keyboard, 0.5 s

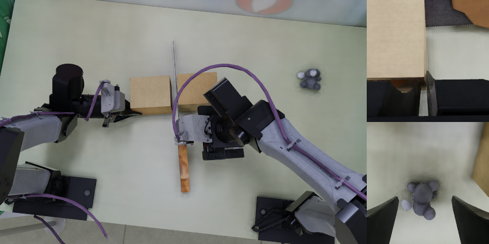R 97 916 151, -35 94 0, -9 -3 100, 73. L -117 943 220, 96 29 4, 5 -1 -100, 6. Camera 978, 0 98 20, 100 0 0

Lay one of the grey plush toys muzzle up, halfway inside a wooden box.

R> f20 s1 L> d2 f1 x6
